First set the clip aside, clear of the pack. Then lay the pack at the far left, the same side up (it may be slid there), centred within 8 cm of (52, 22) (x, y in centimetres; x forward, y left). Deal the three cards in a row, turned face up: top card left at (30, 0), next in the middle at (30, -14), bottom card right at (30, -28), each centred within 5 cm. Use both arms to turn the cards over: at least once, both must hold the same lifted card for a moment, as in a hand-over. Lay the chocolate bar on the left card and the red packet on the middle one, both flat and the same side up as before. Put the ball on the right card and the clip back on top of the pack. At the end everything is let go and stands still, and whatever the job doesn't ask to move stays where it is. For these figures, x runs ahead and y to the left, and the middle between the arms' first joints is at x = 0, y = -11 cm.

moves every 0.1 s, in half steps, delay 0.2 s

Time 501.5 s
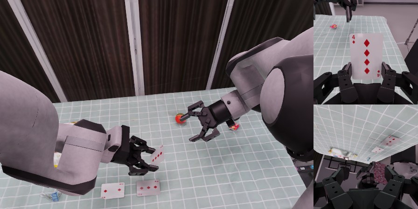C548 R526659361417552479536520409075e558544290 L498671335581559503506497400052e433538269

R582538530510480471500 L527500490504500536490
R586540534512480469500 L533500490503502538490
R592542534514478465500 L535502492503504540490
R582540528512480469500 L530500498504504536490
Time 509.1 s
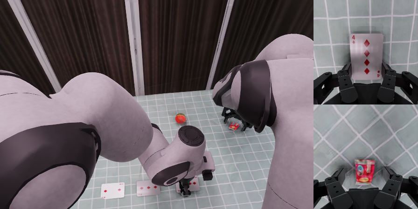C548 R587699392500600498583499444070e557560310 L520700325500600499507499400052e457551286

R500498498500500500460 L500500502500500500526
R500498498500500500460 L500498502500500500526
R500498498500500500460 L500498500500500500526
R500498496498500500462 L500498500500500500517
R503502492498500500478 L500500500500500500505
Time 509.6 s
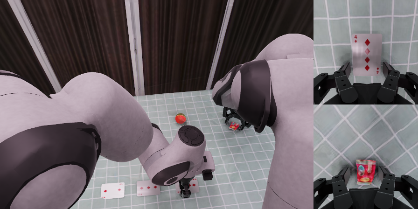C548 R587698393500600499583500445038e557560310 L520700325500600499507499400073e457551286

R503504492498502500485
R502504494498502500485
R502504494498502500485
R502504494
R500504496
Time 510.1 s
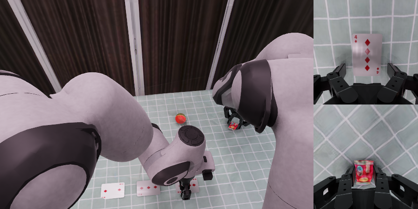C548 R587698393499600498583500445032e557560310 L520700325500600499507499400078e457551286

R500504496
R500504496
R500504496
R500504496
R500504496
R500504496
R500504496
R500504496
R500504496
R500504496
R500504496
R500504496
R500504496
R500504496
R500504496
R500504496 L500474500
R500504498 L500448500
R500476498 L494404500
R500448498 L484364497
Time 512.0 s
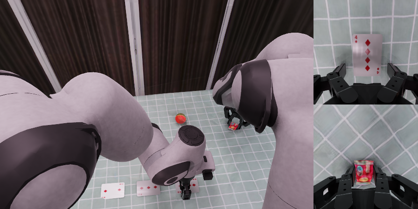C548 R587698393499600498583499444032e557560310 L521699326501600499507499400078e456550284

R485408487500502500490 L446348502
R467368484504504500490 L409350512
R465380490506504500490 L408394504
R442402474508510503490 L394438499498500502500
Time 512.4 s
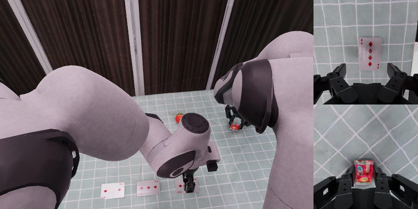C548 R587693391501600495582497444032e557557307 L521683329501600500507500400078e451545277

R427436459508516503490 L392474491
R415460446506520502490 L388492490494500502500
R431472457506516500490 L408494490
R430476461508516501490 L406492496
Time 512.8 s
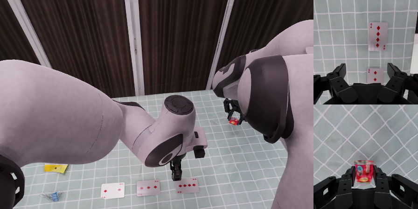C548 R579683386500600495578497438032e554550299 L508676333500600500508500400078e444539269

R430474463510518499490 L406488500498498498500
R425476459510520499490 L396486501
R436474468512514499490 L410486498
R432474465512514501490 L406486498
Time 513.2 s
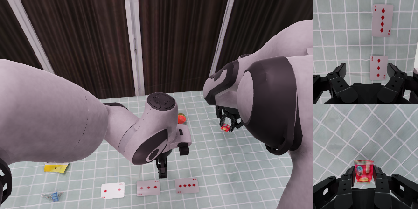C548 R569684378500600493572495431032e551546294 L497677336499600499509499400078e441538268

R428472463512516501490 L406486498
R423472459512520501490 L400486501
R434472469512516501490 L414486496500500498500
R428474467512516503490 L412488498
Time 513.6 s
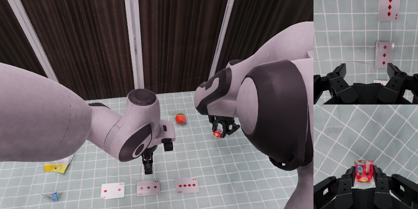C548 R560684371501600493566494425032e549544289 L486677339499600499510499400078e439538266

R424474465512516503490 L410488498500498498500
R418474460514520503490 L402488499
R430474469514514503490 L416488496
R426474467514516503490 L414488496
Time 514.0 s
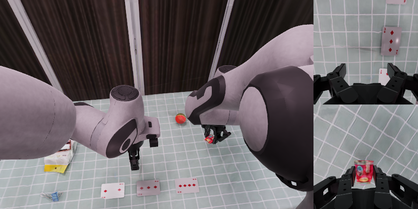C548 R550684364501600493559494419032e548541283 L475677343499600499511499401078e436537265

R424474465512516503490 L414488496
R418474460512520503490 L406488498500500496500
R432474469512514503490 L420488495
R428474469512516503490 L418490494
